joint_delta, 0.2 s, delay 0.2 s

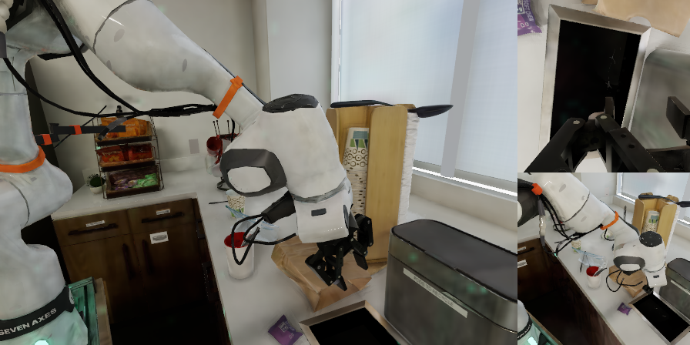R joints -40 10 3 -129 26 157 37, 505 -358 175, 37 -5 -93, 92 -10 38, 55. Camera 148 -605 496, 53 80 -27, 82 -57 -6

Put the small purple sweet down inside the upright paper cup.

R527475484421408487545500
